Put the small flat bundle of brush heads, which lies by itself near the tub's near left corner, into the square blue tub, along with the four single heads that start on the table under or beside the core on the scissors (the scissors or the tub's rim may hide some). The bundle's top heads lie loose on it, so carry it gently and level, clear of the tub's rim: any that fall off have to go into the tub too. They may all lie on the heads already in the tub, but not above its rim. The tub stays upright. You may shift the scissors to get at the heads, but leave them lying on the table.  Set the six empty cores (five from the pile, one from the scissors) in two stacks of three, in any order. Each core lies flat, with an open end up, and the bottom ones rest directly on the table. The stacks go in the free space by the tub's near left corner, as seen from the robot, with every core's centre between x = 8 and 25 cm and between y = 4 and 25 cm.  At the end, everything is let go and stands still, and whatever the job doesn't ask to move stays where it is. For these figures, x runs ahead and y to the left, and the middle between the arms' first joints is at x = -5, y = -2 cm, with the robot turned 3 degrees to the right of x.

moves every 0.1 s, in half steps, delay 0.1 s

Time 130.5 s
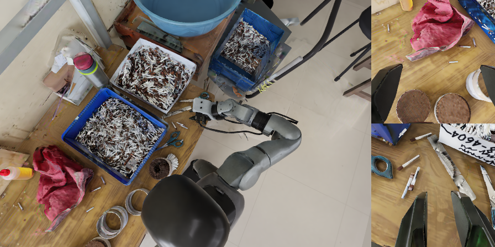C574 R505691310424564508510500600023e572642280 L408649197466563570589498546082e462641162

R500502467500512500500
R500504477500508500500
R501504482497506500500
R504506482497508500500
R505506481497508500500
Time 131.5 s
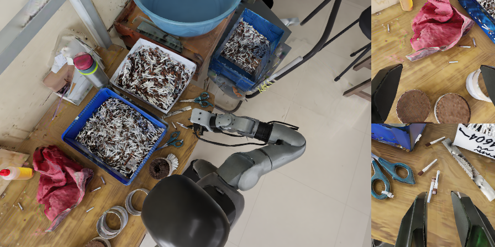C574 R504690302424563516519498598023e575643275 L408649197466563570589498546082e462641162

R505508491
R505508494
R505508494
R505508494
R505506496
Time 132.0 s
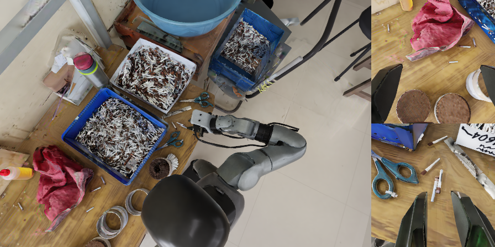C574 R504690301424563516520500598023e575644275 L408649197466563570589498546082e462641162

R503504498
hold
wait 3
R489512506
R476524508
R469538512500498500500
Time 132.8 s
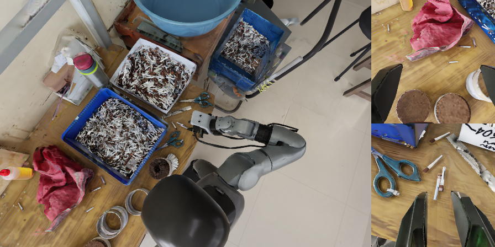C574 R503691300424563516520500598023e575645275 L408649197466563570589498546082e462641162

R469548512
R476546508
R484538505
R496524501499498496477
R497510502500498497477
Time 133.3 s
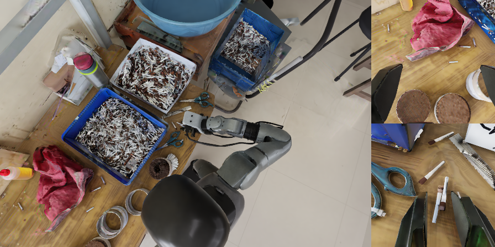C574 R497699302424563515520500598017e570652279 L408649197466563570589498546082e462641162

R501506502500498497489
R503506500500500497493
R503504500500500497493
R504504502499500496493
R504484499
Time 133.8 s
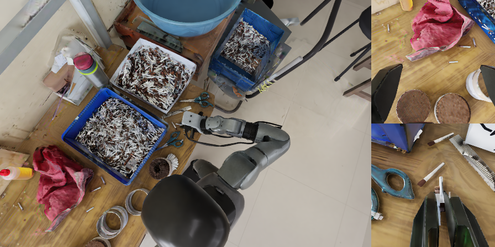C574 R496699302423563515519499598007e569652280 L408649197466563570589498546082e462641162

R504462499
R502432499
R493410500500500507493
R491432502500500507493
R490460503500500507493
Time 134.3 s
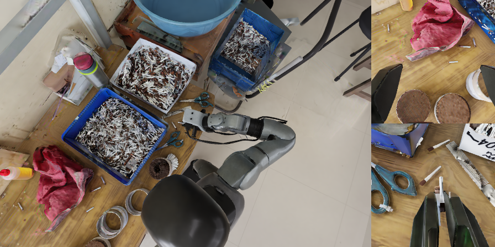C574 R499691302426566514519500598007e571647281 L408649197466563570589498546082e462641162

R490482503502500506493
R491488502
R491488502
R493488500
R494490502
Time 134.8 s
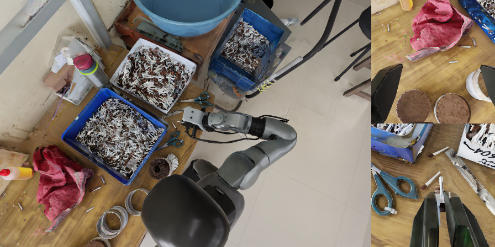C574 R498688302426565515519500598007e571646281 L408649197466563570589498546082e462641162

R496492501
hold
hold
hold
hold
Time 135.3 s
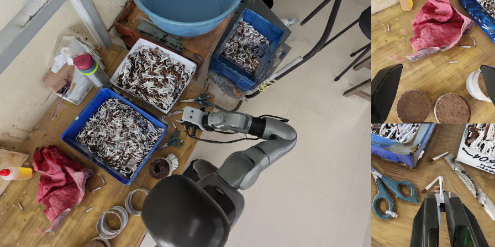C574 R497687302425564515519499598007e571646281 L408649197466563570589498546082e462641162

hold
R493484500500500507493
R484468499503498513493
R464458495502486519493
R447460487500476520493
R435474484498466517493
R437494480497462510493
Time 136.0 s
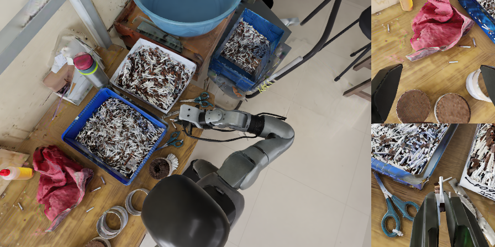C574 R490680301416554508509500600007e568646284 L408649197466563570589498546082e462641162

R438506482498458504493
R440512481498458501493
R440514481498456501493
R440516481498456501493
R440518481499458498493
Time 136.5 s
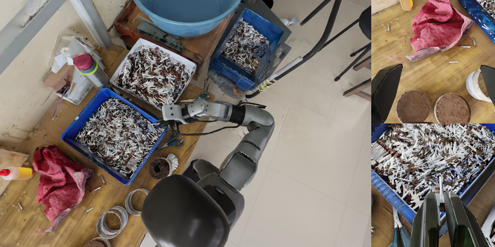C574 R474677297414548480477500597007e556650293 L408649197466563570589498546082e462641162

R440520481502458496493
R457528487508470484493
R472536493514482472493
R489540496516492462493
R493536498516498462493
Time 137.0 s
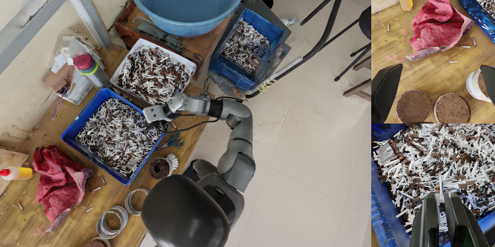C574 R463680294425555462454500589007e540651299 L408649197466563570589498546082e462641162

R497536500516500462493
R496532501519502463493
R494530502519502465493
R495530504519502465493
R496524505516502472493
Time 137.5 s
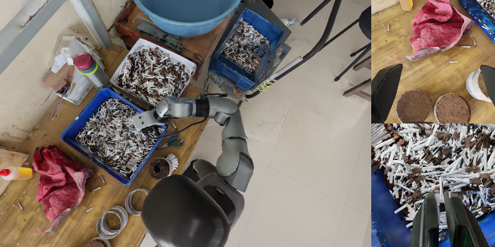C574 R462687293445578469453502588007e529648301 L408649197466563570589498546082e462641162

R496518505514502479493
R498510507510502487517
R498502507508500494517
R498500507505500496513
R492492506
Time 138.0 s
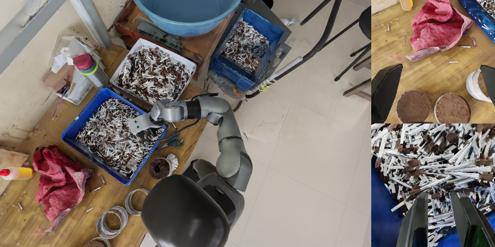C574 R463690293454585473454503589022e524647301 L408649197466563570589498546082e462641162

R490490507
R489490506
R494494505
R501480504
R506464505
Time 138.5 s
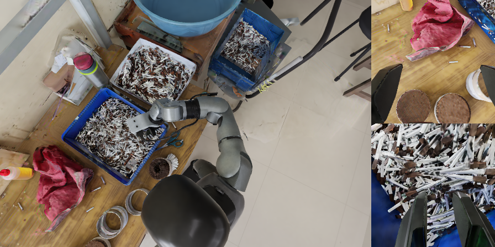C574 R462689294453585475454501589023e523646301 L408649197466563570589498546082e462641162

R511444504
R514436502
R510456500
R505478496
R501494494
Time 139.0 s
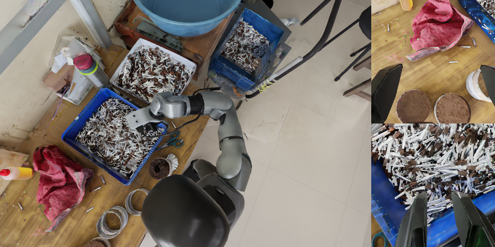C574 R464680296453585476454500589023e524640303 L408649197466563570589498546082e462641162

R500494497
R499494496
R500494497
R500496497
hold
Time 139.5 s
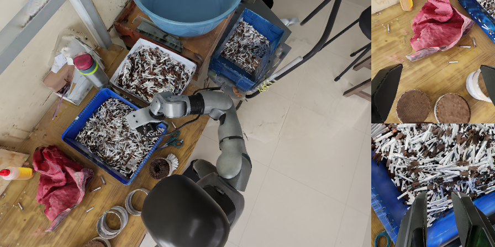C574 R464679295453585475454500589023e524640303 L408649197466563570589498546082e462641162

hold
hold
hold
R509500508498504507500
R517498515497508512500
R531494527494516525493
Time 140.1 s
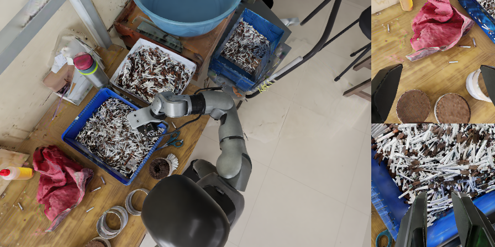C574 R465679296452584475455501589023e527641302 L408649197466563570589498546082e462641162

R536488530492518532493
R541482537490522540490
R536474538491522544494
R537470542492522546493
R537468545494522548500
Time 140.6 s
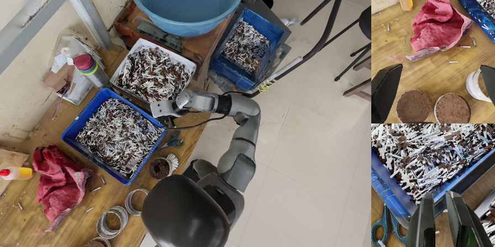C574 R478681304430568479473501596009e549646298 L408649197466563570589498546082e462641162

R536480540497526545500
R538496539496532541500
R525518519499528528495
R515530506502522516495
R511540494505516504500
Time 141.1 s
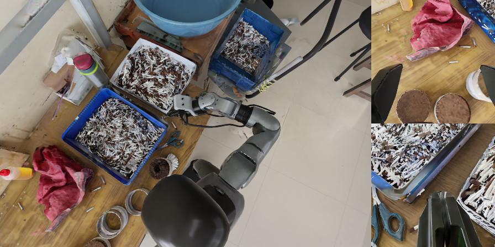C574 R485682309413549492492502600000e562650289 L408649197466563570589498546082e462641162

R510540487502512499500
R512540486500510497500
R510528490500506497500e505518481
R509526488499504496500
R507524490
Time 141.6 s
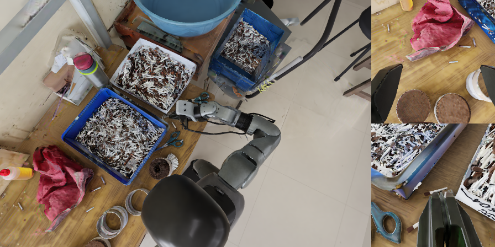C574 R485688308412547500500500600000e564655285 L408649197466563570589498546082e462641162

R510524490499504496500
R509526488499504496500
R509524488
R507522487499502496500
R507524487
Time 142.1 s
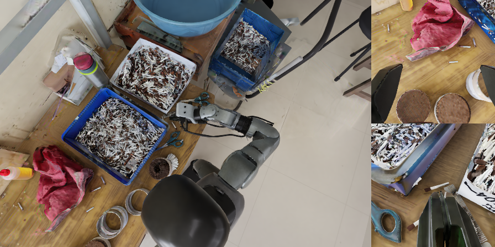C574 R486691307412548503503499600000e564657283 L408649197466563570589498546082e462641162

R507522487498502497500
R509516488
R508512491
R508512491
R507510492
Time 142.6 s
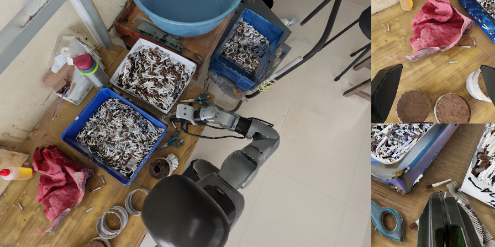C574 R486692306413548504504499600000e564657282 L408649197466563570589498546082e462641162

R507510492
R504508492
R502506493
R500504497
hold
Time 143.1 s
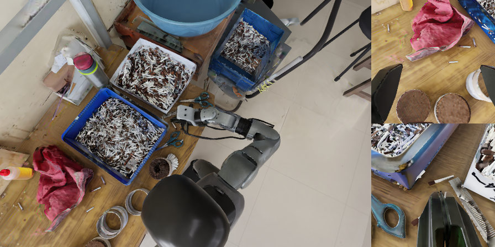C574 R487693306413549504504500600000e564657282 L408649197466563570589498546082e462641162

hold
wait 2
R484506502
R468514504
R456526506
R456536506
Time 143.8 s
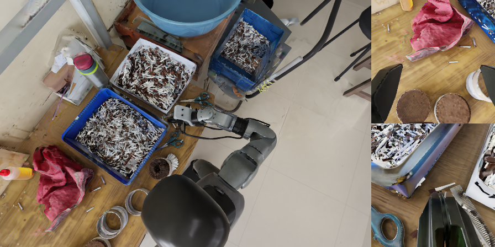C574 R483694306412548503504500600000e561659283 L408649197466563570589498546082e462641162

R470536503
R481532502
R500520490
R513510480
R528508474
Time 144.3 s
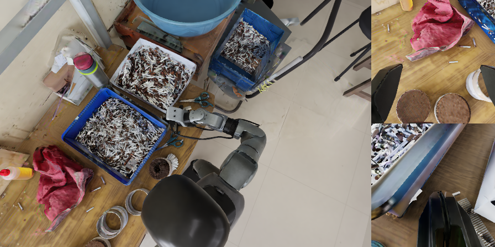C574 R477698306412547504504499600000e556663284 L408649197466563570589498546082e462641162

R535508473
R538508481
R541508484
R540508487
R539506488
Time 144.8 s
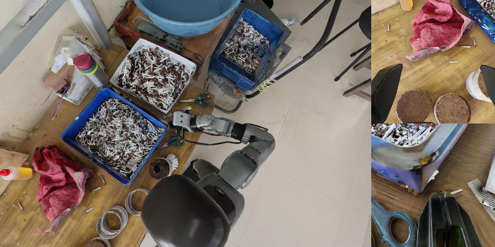C574 R483698301412547504504499600000e562661280 L408649197466563570589498546082e462641162

R533490490501502494514
R528474494501504494506
R519474495497516492505
R508474497495526494500
R506480495494534489509
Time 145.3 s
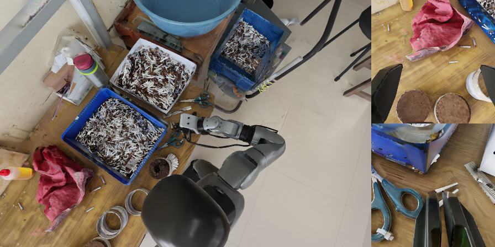C574 R490696300415552511512499599006e568658277 L408649197466563570589498546082e462641162

R510486493493538488507
R513488490492540486511
R513490487492540486508
R511490489492536486510
R512492486493532488506
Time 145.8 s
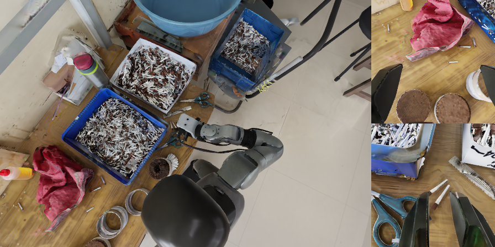C574 R492692300427559534542499591022e566661275 L408649197466563570589498546082e462641162

R510496487494522489506
R509498486496516491500
R504500489495508494500
R501502489
R501502492
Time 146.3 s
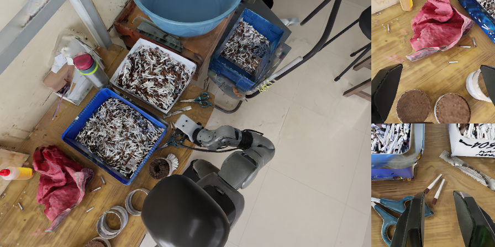C574 R493691299435563542553498585028e563665275 L408649197466563570589498546082e462641162

R500502493
R500502493
R500502493
R500500493
R499500496
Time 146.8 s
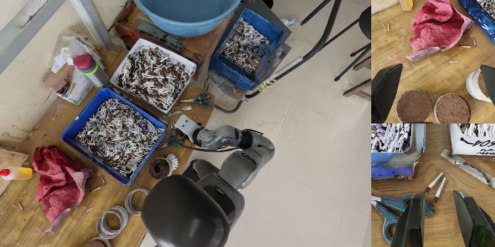C574 R493691298435564541553499585028e562665275 L408649197466563570589498546082e462641162

hold
hold
hold
R490512507500502500500
R479524516500506500500
R471538525502510499507
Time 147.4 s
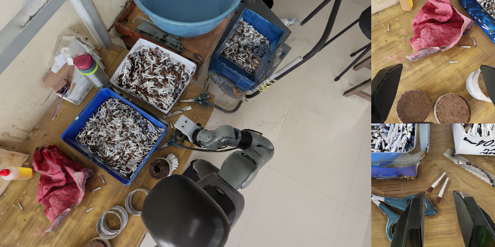C574 R492692298435564541553500585028e562665276 L408649197466563570589498546082e462641162

R469544529502510499507
R475540524503508498500
R485532519
R491518512502502499465
R496508508502500499465
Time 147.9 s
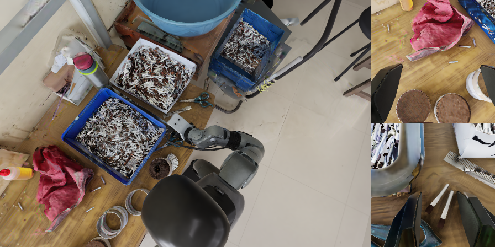C574 R487699302437564545558499582027e556670276 L408649197466563570589498546082e462641162

R498504501502498499479
R502504499502498499492
R503504500500500497493
R503504500500500497493
R509484505
